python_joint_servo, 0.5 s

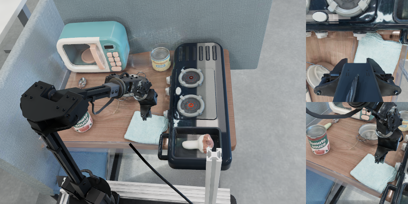R joints -22 5 36 6 35 64, 283 -104 66, 22 -6 -97, -98 1 -22, 36. Camera -205 -248 744, 59 15 -79, 8 -99 -13
arm.servo_j([-0.391, 0.090, 0.630, 0.100, 0.614, 1.121])
arm.gripper.move(0.036)

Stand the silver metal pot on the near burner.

arm.servo_j([-0.238, 0.214, 0.378, 0.065, 0.855, 1.041])
arm.gripper.move(0.030)
